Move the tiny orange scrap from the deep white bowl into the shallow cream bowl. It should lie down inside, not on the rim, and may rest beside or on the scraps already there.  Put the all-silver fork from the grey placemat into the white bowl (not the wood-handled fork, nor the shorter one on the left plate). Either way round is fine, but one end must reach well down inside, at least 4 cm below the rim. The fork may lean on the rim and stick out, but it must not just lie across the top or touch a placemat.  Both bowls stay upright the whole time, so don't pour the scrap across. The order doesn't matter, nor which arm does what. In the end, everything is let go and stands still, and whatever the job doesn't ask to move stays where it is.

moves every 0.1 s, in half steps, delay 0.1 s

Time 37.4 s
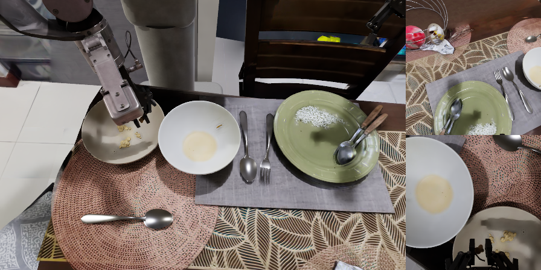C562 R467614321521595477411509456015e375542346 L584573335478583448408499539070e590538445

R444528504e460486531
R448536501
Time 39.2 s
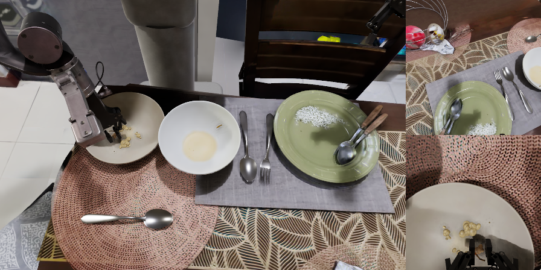C562 R450634322520595477411509456015e364544358 L584573335478583448408499539070e590538445

hold
hold
R501500502501498502514
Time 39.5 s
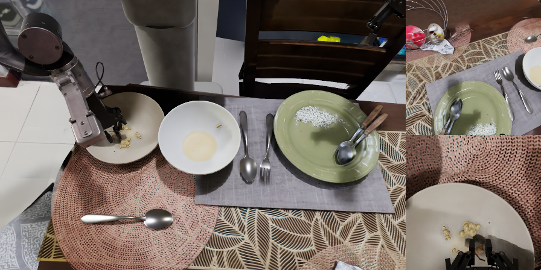C562 R450634322520595477411509456015e364544357 L584573335478583448408499539070e590538445

R501500502501500502509
R500500500500500500505
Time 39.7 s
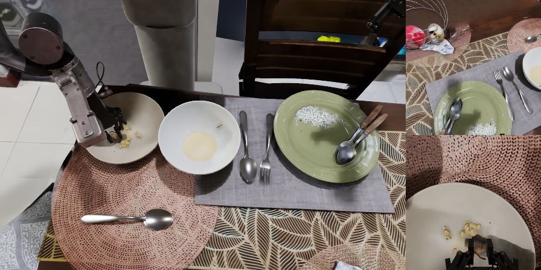C562 R450634322520595477411508456024e365544357 L584573335478583448408499539070e590538445

hold
hold
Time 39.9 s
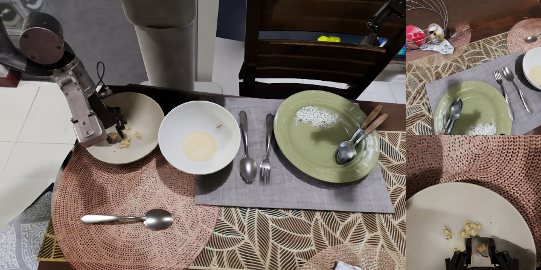C562 R450634322520595477411509455024e365544357 L584573335478583448408499539070e590538445

hold
R497486499
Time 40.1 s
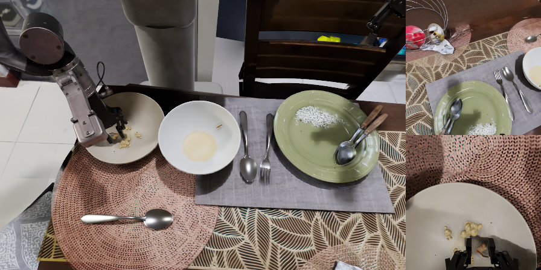C562 R450634322520595477411509455024e365544357 L584573335478583448408499539070e590538445

R496472499
R483442493
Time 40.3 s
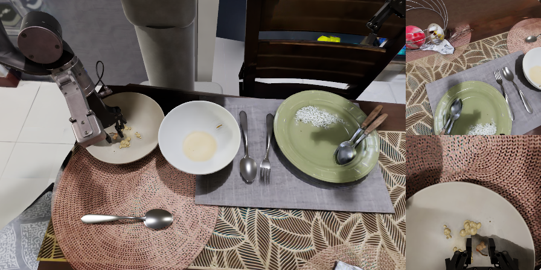C562 R450632322520595478411509456024e364543358 L584573335478583448408499539070e590538445

R470422492
R454414482
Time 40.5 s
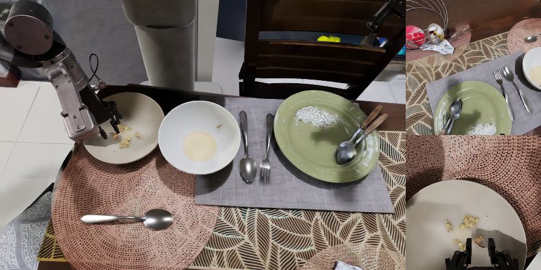C562 R447624322520596479411509456024e361539361 L584573335478583448408499539070e590538445

R445418481
R456440483
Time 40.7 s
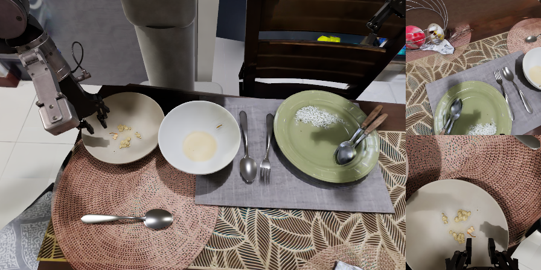C562 R441617321520596479411509456024e357535365 L584573335478583448408499539070e590538445

R473460488
R489480498
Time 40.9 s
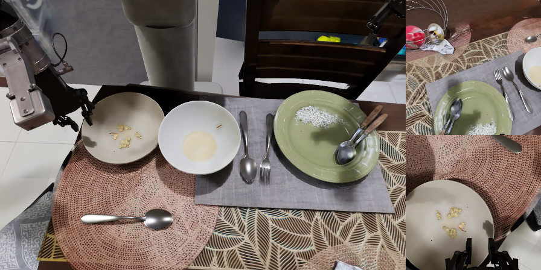C562 R438613319520595478411508456024e355533369 L584573335478583448408499539070e590538445

R497492497
hold
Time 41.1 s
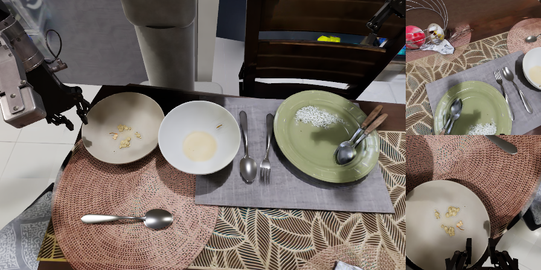C562 R437612319520595477411508456024e355533369 L584573335478583448408499539070e590538445

hold
L499502498e500502500
L495504491499500503500e501506497
L486510484496500506500e504512492
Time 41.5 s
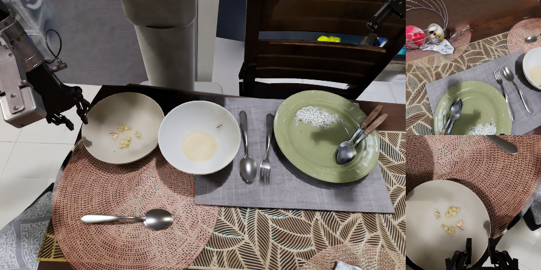C562 R437612319520595477411508456024e355533369 L584574335478582448408499539070e590538445

L479514476494500508500e505520490
L472518467493500511500e507526483
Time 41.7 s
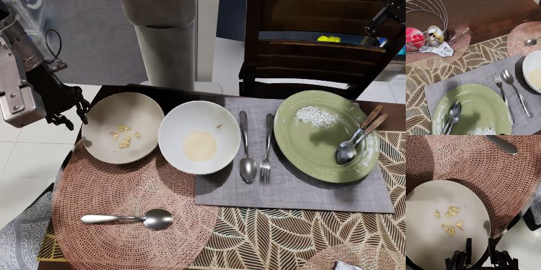C562 R437612319520595477411508456024e355533369 L582575333476581447408498538070e590540444

L465520459492500513500e509530478
L457522456492500513500e510532473
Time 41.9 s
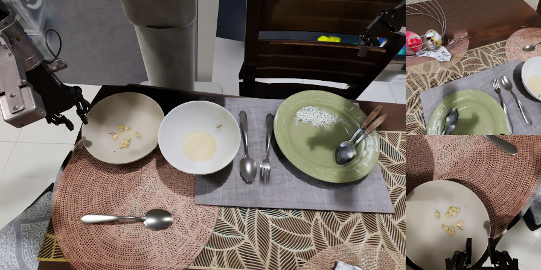C562 R437612319520595477411508456024e355533369 L579577328472578444408494538070e591543442

L451522451492500513500e510534469
L444524448493500515500e511536464
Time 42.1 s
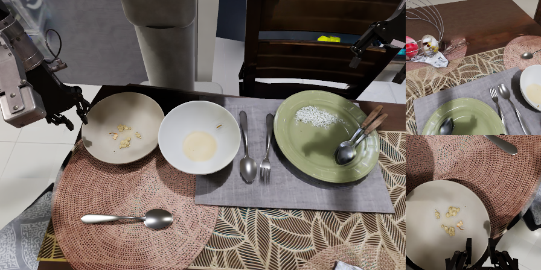C562 R437612319520595477411508456024e355533369 L574580323469575441408491537070e592546439

L437524448493500517500e512536460
L432526450495500517500e512534456
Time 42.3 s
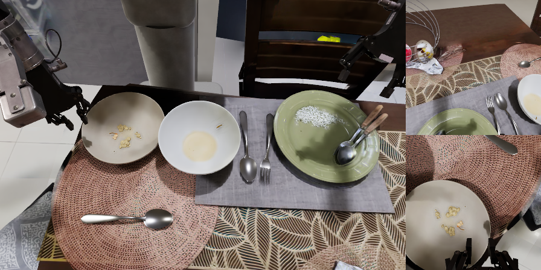C562 R437612319520595477411508456024e355533369 L568582318465571439408486537070e593550435

L430526450498500513500e513532451
L427528453502500512500e513528447
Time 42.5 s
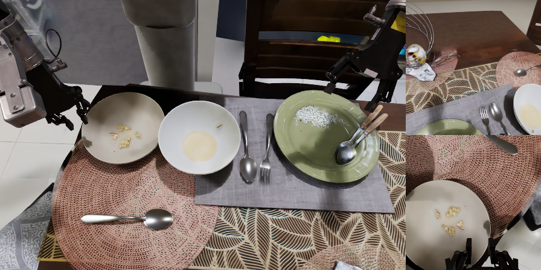C562 R437612319520595477411508456024e355533369 L563585314463570439408483536070e594552431

L425530460503500509500e513524445
L427532468505500507500e511518447
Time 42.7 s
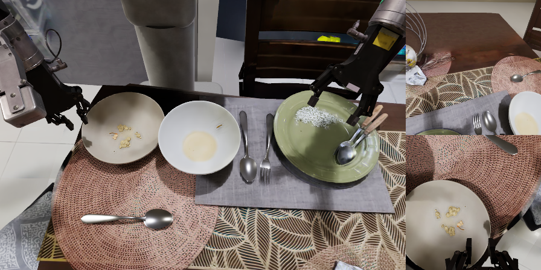C562 R437612319520595477411508456024e355533369 L556588309460569439409479535070e595555426

L430534476508500506500e511514445
L437538482511500500500e510510444
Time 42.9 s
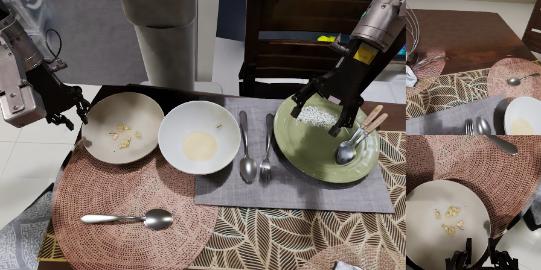C562 R437612319520595477411508456024e355533369 L549592306459569441409476534070e596557421

L444540490513500495500e511504445
L453542499515498495500e509498448
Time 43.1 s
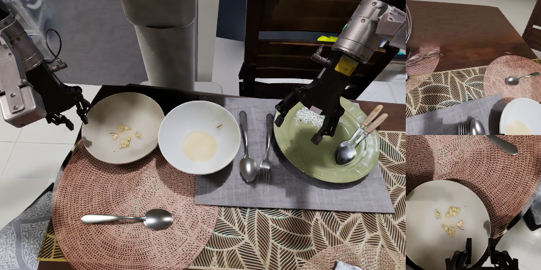C562 R437612319520595477411508456024e355533369 L543596305460572444409474532070e597558415

L464544506516498490500e509494452
L474546516517500488500e508492455
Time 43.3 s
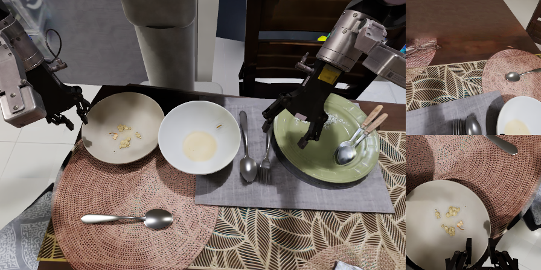C562 R437612319520595477411508456024e355533369 L539601305463577448408475529070e598557410

L484544520518500485500e507488459
L495542523517498481500e507486464
